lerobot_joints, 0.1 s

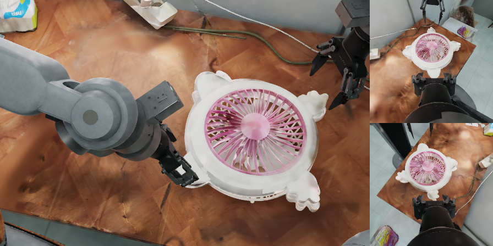R joints 17 70 -66 35 15 29 -86, 614 -200 149, -17 21 -96, 75 66 1, 81. L joints -8 -51 69 -122 -124 32 -61, 378 -12 144, 33 -28 -90, -64 -77 0, 87. Camera 16 -161 986, 45 19 -87, 39 -92 0
{"right_j1.pos": 16.6, "right_j2.pos": 70.3, "right_j3.pos": -66.4, "right_j4.pos": 35.0, "right_j5.pos": 15.1, "right_j6.pos": 29.2, "right_j7.pos": -86.4, "right_grip.pos": 79, "left_j1.pos": -7.9, "left_j2.pos": -50.9, "left_j3.pos": 69.2, "left_j4.pos": -122.3, "left_j5.pos": -124.3, "left_j6.pos": 31.9, "left_j7.pos": -60.5, "left_grip.pos": 86}

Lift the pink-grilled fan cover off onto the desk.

{"right_j1.pos": 17.6, "right_j2.pos": 71.8, "right_j3.pos": -69.9, "right_j4.pos": 33.0, "right_j5.pos": 16.8, "right_j6.pos": 31.0, "right_j7.pos": -85.5, "right_grip.pos": 79, "left_j1.pos": -10.2, "left_j2.pos": -52.0, "left_j3.pos": 71.3, "left_j4.pos": -121.6, "left_j5.pos": -125.7, "left_j6.pos": 31.1, "left_j7.pos": -59.5, "left_grip.pos": 85}
